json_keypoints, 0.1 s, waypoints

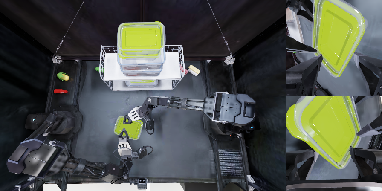R 12 86 43, -45 60 -66, -38 55 75, 56. L -62 99 49, 75 4 -67, -66 -4 -75, 56. Camera -3 -3 771, 22 0 -97, 0 -100 0
{"right": {"points": [66.1, 14.3, 122.7, 26.5, 65.2, 14.6, -2.3, 106.6, 71.2]}, "left": {"points": [-151.1, 94.1, 129.0, -86.8, 97.7, 20.9, -36.5, 100.8, 77.4]}}

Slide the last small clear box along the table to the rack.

{"right": {"points": [61.5, 12.5, 136.2, 19.3, 64.4, 29.6, -11.2, 102.8, 87.3]}, "left": {"points": [-136.2, 82.8, 127.9, -69.4, 88.5, 21.6, -21.1, 92.9, 78.6]}}
